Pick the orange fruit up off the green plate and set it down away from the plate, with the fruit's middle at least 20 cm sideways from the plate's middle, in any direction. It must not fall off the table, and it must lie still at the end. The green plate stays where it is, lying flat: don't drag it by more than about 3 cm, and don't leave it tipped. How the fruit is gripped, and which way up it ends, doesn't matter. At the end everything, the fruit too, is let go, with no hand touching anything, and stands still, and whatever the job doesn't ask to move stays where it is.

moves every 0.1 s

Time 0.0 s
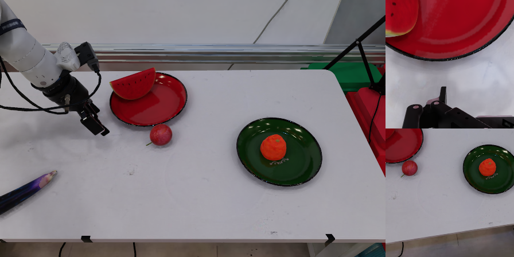C551 R432648379528595514547500412089e335577338

R500494500
R500488500
R501484501
R501484500
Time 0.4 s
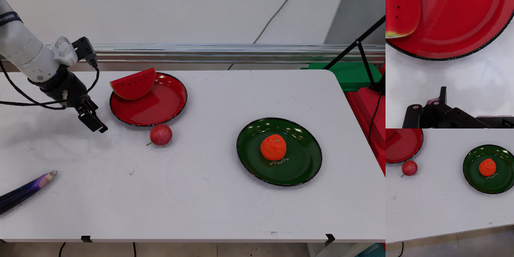C551 R432644379528595514547499412089e336576338

R501484500
R501484500
R501484501
R500485501
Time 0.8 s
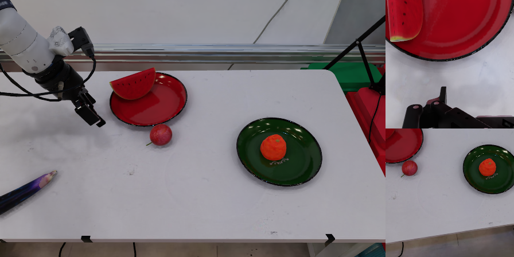C551 R432638379528595514547499412089e337573339

R500490500
R501495500
hold
hold
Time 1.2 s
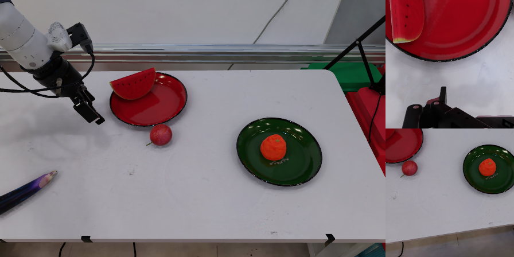C551 R432636379528595514547500412089e337572339

hold
hold
hold
hold
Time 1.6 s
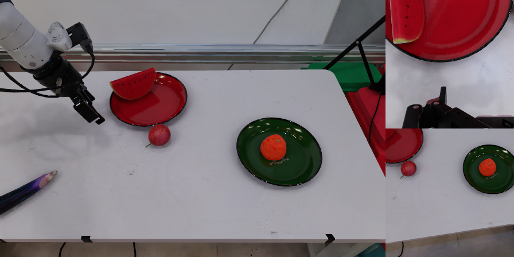C551 R432636379528595514547500412089e337572339

hold
R502499501e501499501
R506497503e506495504
R513495505e513489508
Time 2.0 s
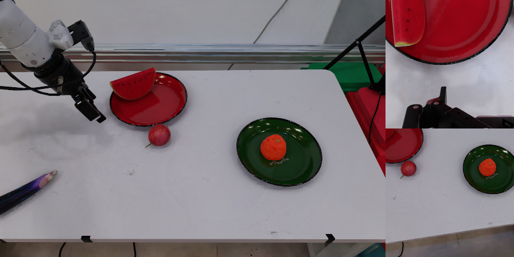C551 R433635380528595515547500412089e338571339

R522493508500499501500e521484512
R529492509500499502500e530479516
R537491510501500503500e537476518
R544490510e544474519
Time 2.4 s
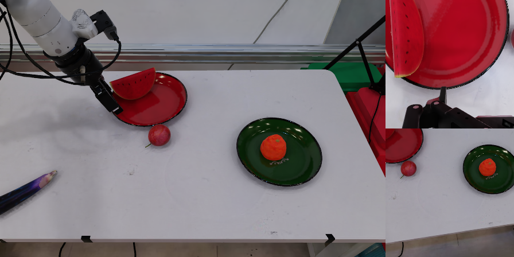C551 R446631384526595515548501413089e352562346

R551490508500500502500e550474518
R557492505e556475518
R564495502500500502500e562476517
R569497498e568478514
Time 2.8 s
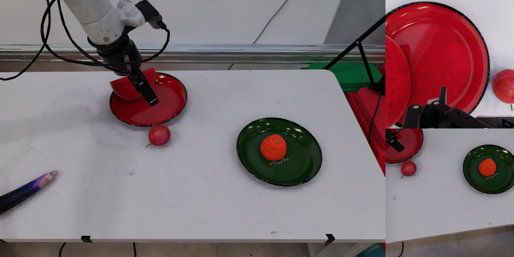C551 R470627386524596516550502413089e374553352

R573500493501501502500e571481511
R575503488e574485508
R576507483500502502500e575489504
R575510479e574493500
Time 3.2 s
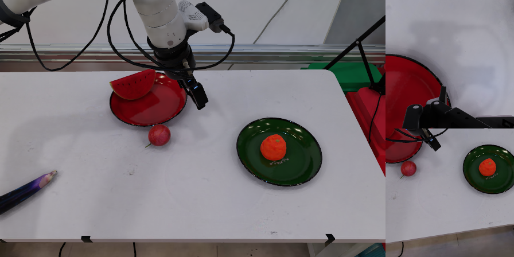C551 R500628382522596516550503413089e402547354

R574513474e572496496
R570514470499502501500e568499493
R565515468e563502490
R559516467498502500500e556504489
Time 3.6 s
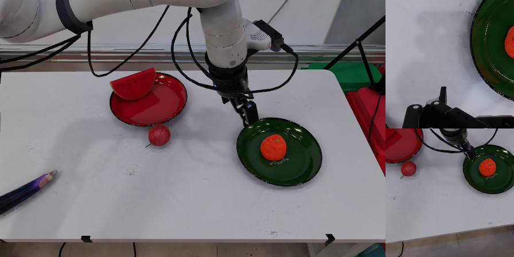C551 R528633370522596514549502413089e428546351

R552516467e549505488
R543515471e542506488
R534513475499502500500e534506489
R525510481e524505492
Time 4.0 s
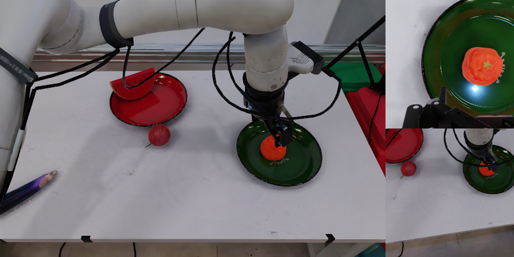C551 R545638359523597512547500412089e444548347

R514506489e514503495
R505503496e506501498
hold
hold
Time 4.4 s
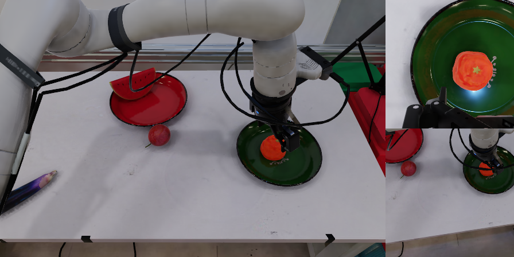C551 R547639357523597512546500411089e447549346

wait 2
R502506502
R504511503
R504515504
R504515503
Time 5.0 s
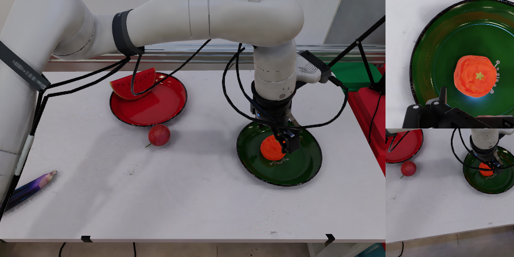C551 R548642359523597512547500412089e448551347

R504514503
R504514503
R503515502
R503515501
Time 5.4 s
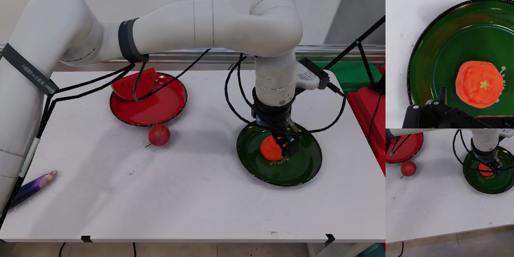C551 R550648360523597512547500412089e449554348

R503515501
R503515501
R503515501
R502511500
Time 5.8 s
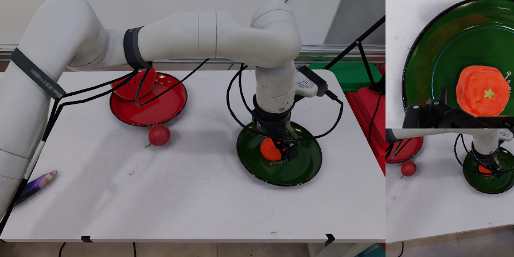C551 R551653361523597512547500412089e451557348

R501505499500500500460
R500501500500500500460
R500501500500500501460
R500500500500500501460
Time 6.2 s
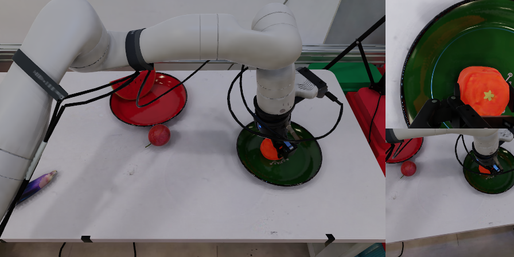C551 R551655361523597512547500412058e451558348

R500500499500500500460
R499501499500500500460
R499500500500500500460
R500494501
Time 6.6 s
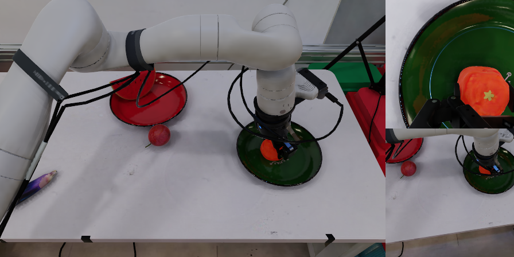C551 R551655360523597512547500412058e451558348

R500488500
R500484500
R501484500
R501485500
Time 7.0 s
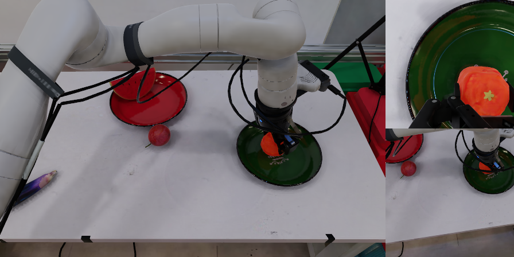C551 R551650361523597512547500412058e451556347

R501485499
R501484499
R501484500
R501489500
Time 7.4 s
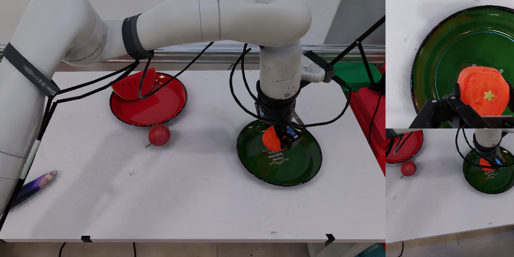C551 R551643361523597512547500412057e451553346

R501495499
hold
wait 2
R499500499e499499500
R495500498e495498502
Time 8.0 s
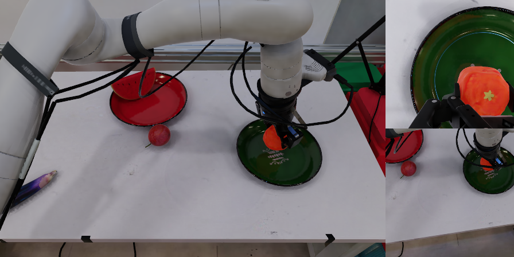C551 R551643360523597512547500412057e451552346

R489500496e489497504
R482499496e482495507
R476499494e477494508
R472499492e472493509
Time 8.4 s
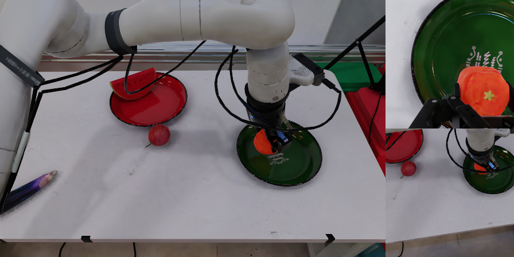C551 R543643357522597512547500412057e443550348

R468500490e469493509
R464500489e466493509
R461501487e464493508
R459502486e462494507
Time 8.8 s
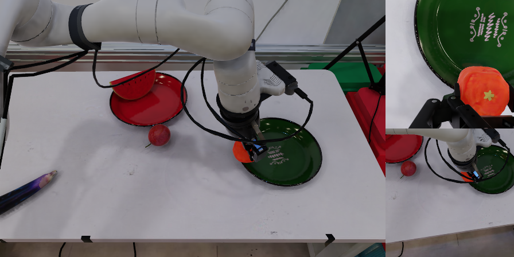C551 R530644352522597512547500412057e432547351

R458503484e462495506
R457504484e462496505
R458505484e463497504
R460505484e465498503
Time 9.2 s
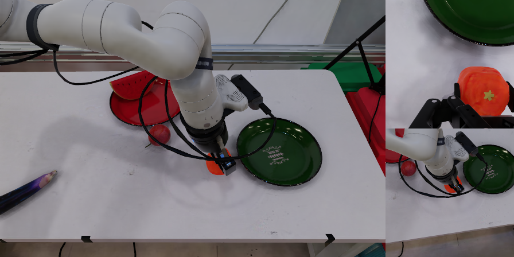C551 R513646345522597512547500412057e416546354

R464505485e469499502
R469505487e473499501
R474505489e478500500
R481504492e483500500
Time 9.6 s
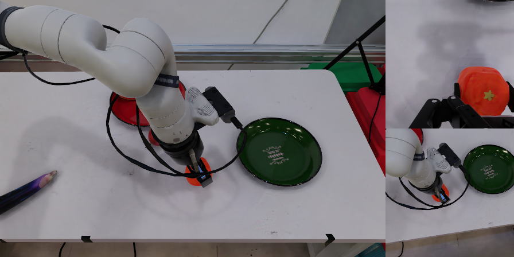C551 R499648338522597512547500412057e405545354

R489502495e490500500
R496500499e495500500
R499500500
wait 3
R499503500
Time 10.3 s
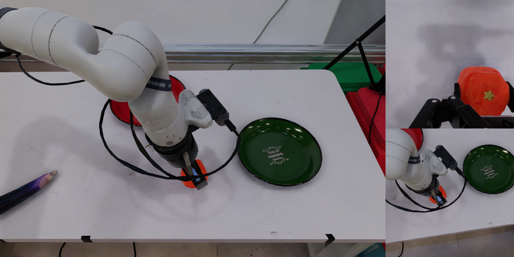C551 R497649337523597512547500412057e403545354

R499506500
R500507500
R499507500
R499506500
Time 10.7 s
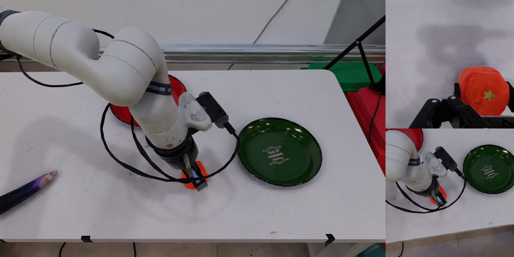C551 R497650338523597512547500412057e403546354

R499506500
R500506500
R499505499
R499505499
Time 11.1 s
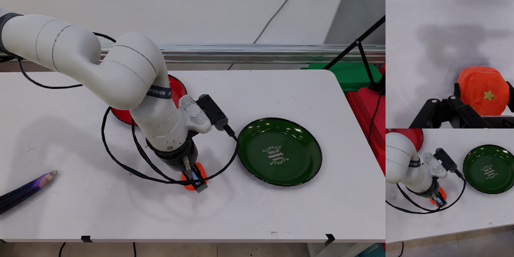C551 R497652338523597512547500412057e403547355

R499505500
R500505500
R500505500
R499505499
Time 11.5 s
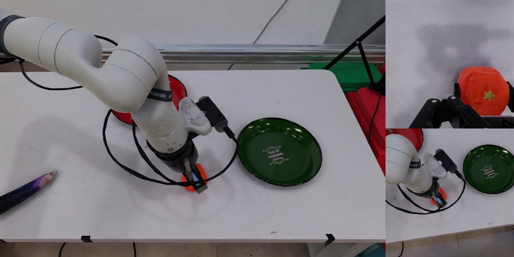C551 R497654338523597512547500412057e404548355

R499506499
R499506500
R499505500
R499503499
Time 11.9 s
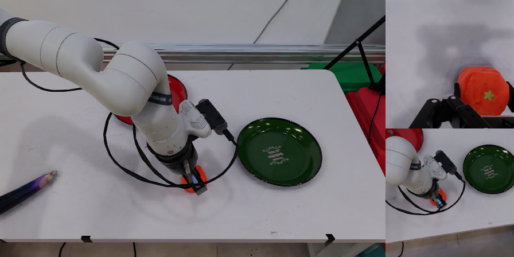C551 R497656338523597512547500412057e404549356

R500501499
hold
hold
R500501500500500500532
R500502500500500500532
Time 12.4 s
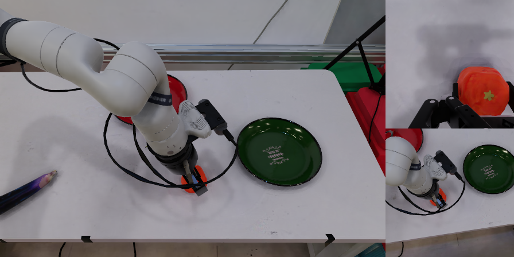C551 R497656338523597512547500412071e404549356

R498496499500500500527
R497489498500500500508
R497485499
R497485500
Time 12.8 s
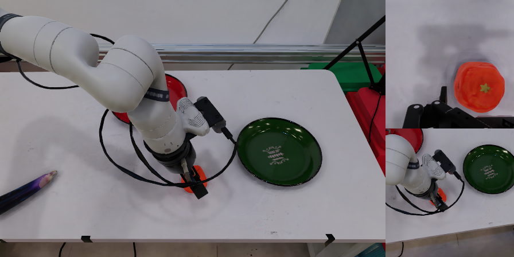C551 R496652337523597512547500412088e403547355

R497485500
R497484499
R498484499
R498485499
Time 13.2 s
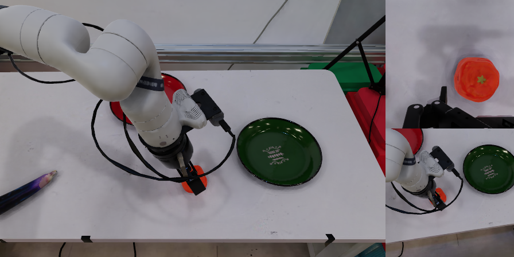C551 R494646336523597512547500412088e400544353

R497486499
R497485500
R497485500
R498485499
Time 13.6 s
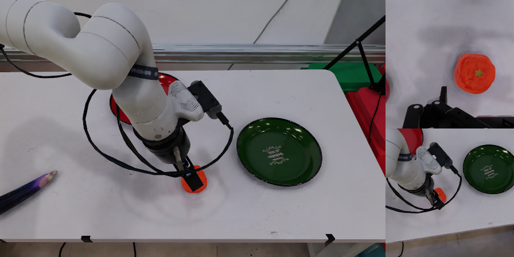C551 R493641335523597512547500412088e398541352

R497485499
R497484499
R498487500
R500493500
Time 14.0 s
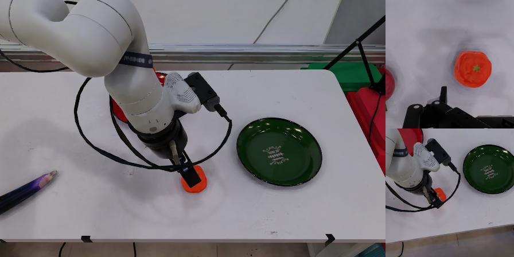C551 R492636335523597512547500412088e397539350

R500498501
hold
hold
hold
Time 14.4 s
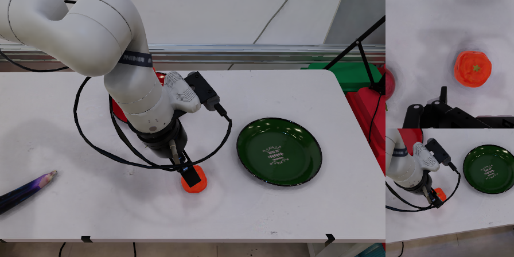C551 R492636335523597512547500412088e397539350

hold
hold
hold
hold
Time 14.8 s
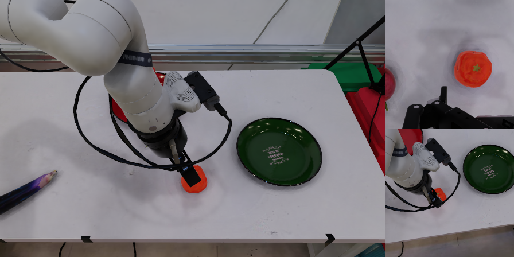C551 R492635335523597512547500412088e397539350

hold
hold
hold
hold
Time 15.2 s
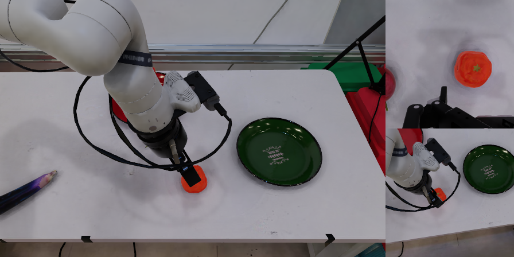C551 R492635335523597512547500412088e397539350

done
